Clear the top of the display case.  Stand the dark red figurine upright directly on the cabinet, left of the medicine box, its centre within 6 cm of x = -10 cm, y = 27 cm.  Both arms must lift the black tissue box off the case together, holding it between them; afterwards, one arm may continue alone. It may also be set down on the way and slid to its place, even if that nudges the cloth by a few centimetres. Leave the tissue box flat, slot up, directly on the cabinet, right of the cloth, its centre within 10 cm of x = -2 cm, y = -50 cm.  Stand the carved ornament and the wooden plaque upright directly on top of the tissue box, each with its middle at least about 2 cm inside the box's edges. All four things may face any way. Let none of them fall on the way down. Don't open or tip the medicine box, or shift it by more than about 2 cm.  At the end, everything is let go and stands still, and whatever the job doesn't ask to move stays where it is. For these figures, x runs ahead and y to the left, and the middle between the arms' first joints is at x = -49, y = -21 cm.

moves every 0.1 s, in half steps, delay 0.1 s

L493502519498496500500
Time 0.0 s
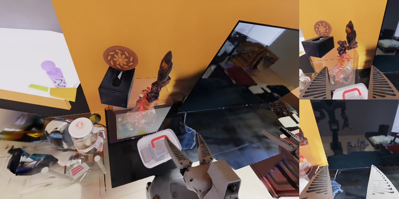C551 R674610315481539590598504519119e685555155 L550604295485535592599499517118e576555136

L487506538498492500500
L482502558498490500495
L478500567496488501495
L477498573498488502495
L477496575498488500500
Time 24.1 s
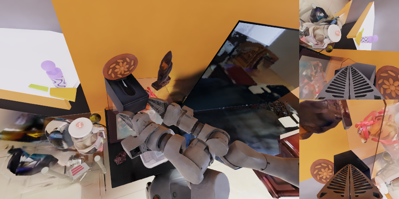C551 R519615345425520563496594466000e659596253 L489617320440550562465413536000e534590189

R511498506500500500500 L493502491
R521498518 L485500483500500500500
R517496531499500496514 L474494496501508496500
R507494542498498489511 L471492513504520490500e455448454
R496486546500496488523 L469486525504530489500e450436449
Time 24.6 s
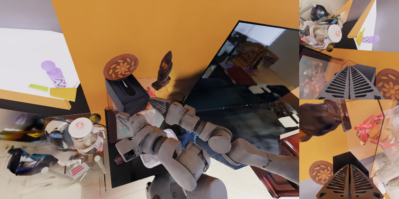C551 R521616347425523562500594465006e661596255 L486617320444551565463414536000e533587185

R492484547500496486515 L473488528500534488500
R488482547498494486522 L472492530498534486500
R488480545500494488516 L474492530500530486500
R494482533501496492509 L482492519501518494500
R495484528499498494516 L483492517499516496500e463456504
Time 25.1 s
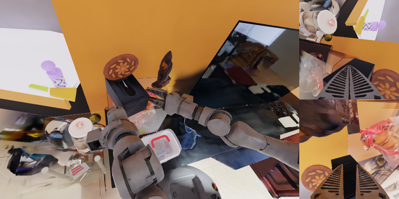C551 R518615355425534557514592465038e658590266 L478614327471556578463418544000e522574178

R493488529499498494515 L482490519499518492500e454446508
R493486529499498494508 L475490516497518495500
R496486524499498494500 L483496513497514495500
R494486521501498496509 L487492514499510496500
R495490519500498498509 L492494513500508498500e482476511
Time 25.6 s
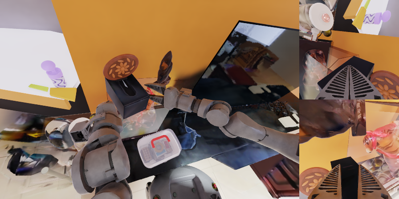C551 R516614359426538555521591465053e655586270 L475613330485558580463422550000e515567180

R495492515498498498505 L492494513500506498500e482476511
R495492515 L490498508498506498500
R493492515 L492496511500506498500
R493492515500500498500 L494496511500506498500
R496490513 L499496508
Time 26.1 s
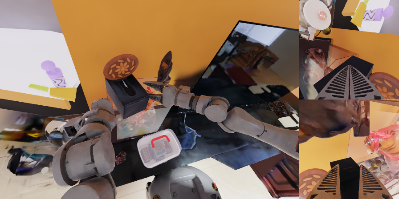C551 R515615361426540554524591465059e653584272 L474613333490559580464423552000e512563183

R499490508 L499496504
R501494504
R501494504
R501496506
R501496506
R501494506
R500496502
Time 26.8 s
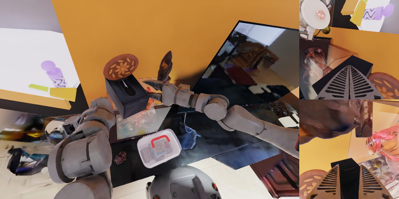C551 R515614362427541554524590465059e651582273 L473612334491559581464423552000e511563185

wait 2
R483502507500498500500 L500506510500498500500
R467506513500494500500 L500512522500494500500
R464504510500494502500 L496506524500492502500
R468502509 L496500522502494502500
R474500499500498500500 L503498519
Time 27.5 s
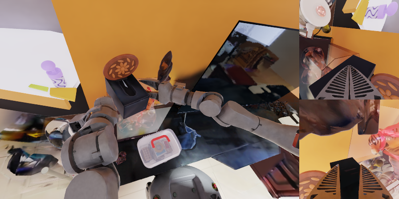C551 R509615364425541552525590465059e647579274 L475615337490559580462423552000e511563187

R477496492 L505498515
R478496484500496502500 L508494512
R481498480 L510494510502500502500
R480498476500494502500 L517494509502504500500
R475496467500492502500 L522492512
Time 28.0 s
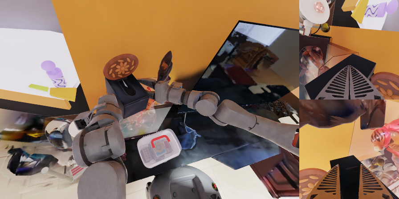C551 R506615364424540552525591465059e643577273 L476615340488559580462423551000e511564189

R477490468498492502500 L523488510
R480486466498494502500 L523482508
R480476464500494502500 L524472504502506498500
R480468462500492502500e516502515 L524464502502506500500
R482470462500492502500e517500517 L526468502502506500500
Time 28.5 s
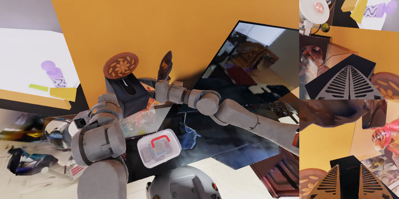C551 R506612363425541552524590464060e644577274 L477613339488559580462423551000e511564189

R484472465502492500500 L528472505502506498500
R482484464502492500500 L526482504502504498500
R480492466502492502500 L523490506
R478496466500492502500 L521494506
R476496465500492502500 L519494507
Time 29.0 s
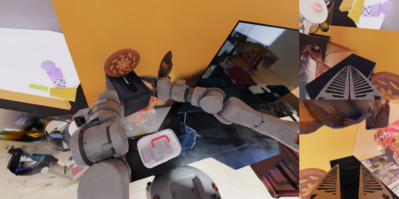C551 R507609363425541552524590464060e647577276 L478609339488559580462423551000e511563187

R476496465500492502500 L519494507
R476496465500492502500 L519494505
R476496465500492502500 L519494505
R476496465500492502500 L519494507
R481494456502492500500 L522494500
R487494449502492500500 L526492490502506498500
R495496436502492500500 L532492477502506498500
R504500432500492498500 L542492469502506498500
R514502419500494498500 L552492456500506498500
